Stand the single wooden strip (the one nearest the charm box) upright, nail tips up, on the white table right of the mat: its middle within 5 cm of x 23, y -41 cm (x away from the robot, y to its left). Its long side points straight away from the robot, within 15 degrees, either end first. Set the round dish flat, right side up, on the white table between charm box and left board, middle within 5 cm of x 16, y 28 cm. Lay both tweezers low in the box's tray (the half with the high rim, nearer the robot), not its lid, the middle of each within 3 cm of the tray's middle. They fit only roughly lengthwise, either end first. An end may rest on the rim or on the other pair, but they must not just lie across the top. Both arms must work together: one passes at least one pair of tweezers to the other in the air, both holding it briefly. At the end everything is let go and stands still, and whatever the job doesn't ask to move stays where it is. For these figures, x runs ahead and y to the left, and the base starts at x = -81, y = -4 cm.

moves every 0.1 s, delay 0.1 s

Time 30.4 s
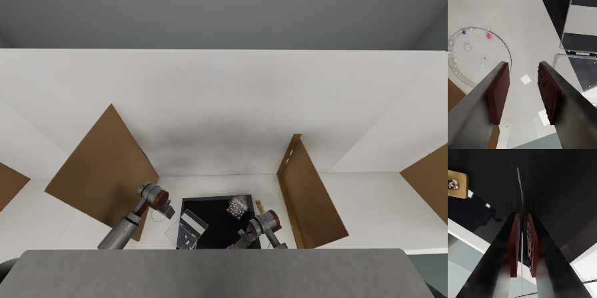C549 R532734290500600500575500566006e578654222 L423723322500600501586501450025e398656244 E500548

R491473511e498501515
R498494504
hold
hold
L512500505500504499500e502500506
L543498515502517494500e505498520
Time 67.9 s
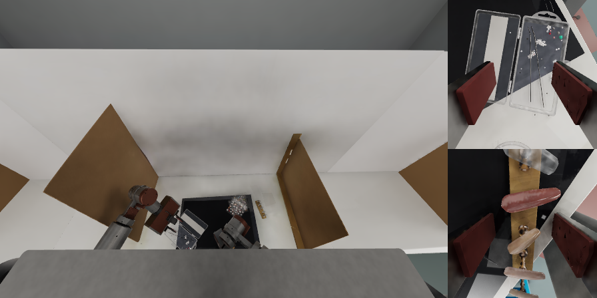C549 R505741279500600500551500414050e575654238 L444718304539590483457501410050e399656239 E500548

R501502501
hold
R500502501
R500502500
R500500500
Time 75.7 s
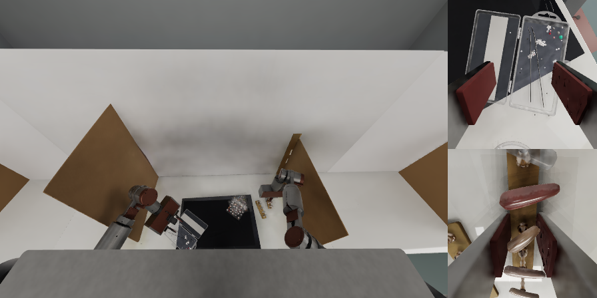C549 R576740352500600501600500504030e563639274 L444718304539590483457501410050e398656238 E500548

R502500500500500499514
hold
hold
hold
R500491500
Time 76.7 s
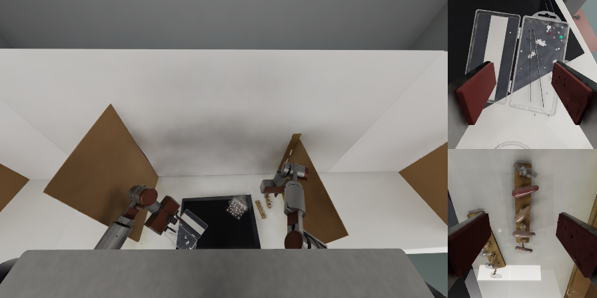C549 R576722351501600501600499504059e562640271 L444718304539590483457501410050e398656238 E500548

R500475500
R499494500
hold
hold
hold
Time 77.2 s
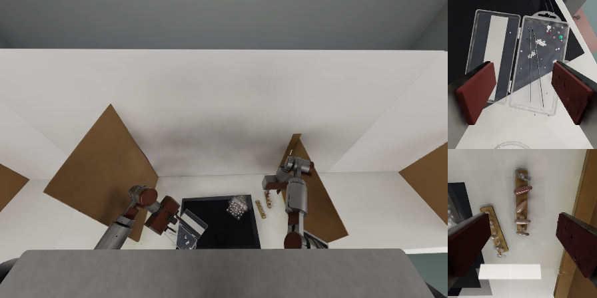C549 R576715351501600501600499503059e562640270 L444718304539590483457501410050e398656238 E500548

hold
hold
hold
hold
hold
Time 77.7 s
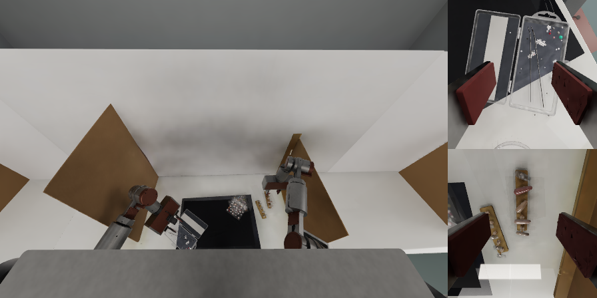C549 R576715351501600501600499503059e562640270 L444718304539590483457501410050e398656238 E500548

hold
hold
hold
hold
hold
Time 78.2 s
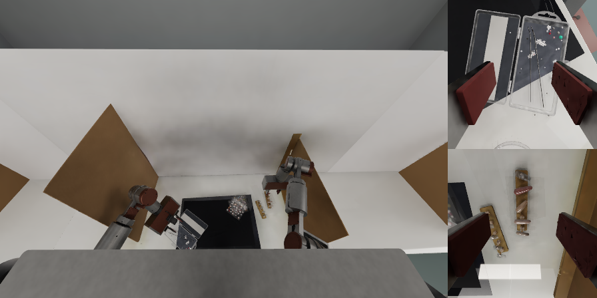C549 R576715351501600501600499503059e562640270 L444718304539590483457501410050e398656238 E500548

done
